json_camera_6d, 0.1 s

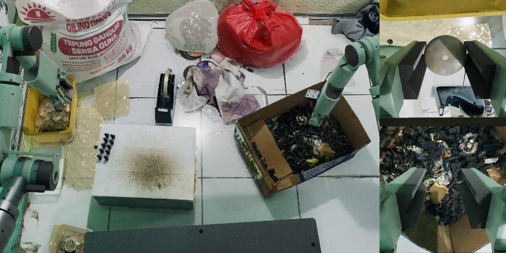R 378 -32 1295, -1 40 92, 43 -83 37, 30. L -369 -99 1300, 20 31 93, -1 -95 32, 33. Camera 1355, 0 -40 -92
{"right": {"position": [0.378, -0.032, 1.295], "rotation": [-0.903, -0.395, 0.168, 0.429, -0.826, 0.365], "gripper": 0.030}, "left": {"position": [-0.369, -0.099, 1.300], "rotation": [-0.979, 0.076, 0.190, -0.011, -0.947, 0.322], "gripper": 0.033}}

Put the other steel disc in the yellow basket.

{"right": {"position": [0.388, -0.010, 1.348], "rotation": [-0.910, -0.373, 0.183, 0.415, -0.837, 0.356], "gripper": 0.023}, "left": {"position": [-0.420, -0.097, 1.324], "rotation": [-0.999, 0.030, 0.023, -0.022, -0.952, 0.304], "gripper": 0.030}}
